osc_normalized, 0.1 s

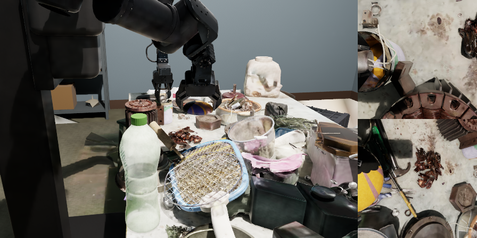R 334 -281 202, 9 50 -86, 98 -17 0, 87. L 285 156 105, 1 0 -100, -100 4 -1, 27. Camera 133 -1102 476, 16 92 -34, 99 -17 1

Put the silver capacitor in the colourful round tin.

[0.000, 0.000, 0.000, 0.000, 0.000, 0.000, 0.14, 0.004, 0.001, -0.029, 0.000, 0.000, 0.000, 0.69]
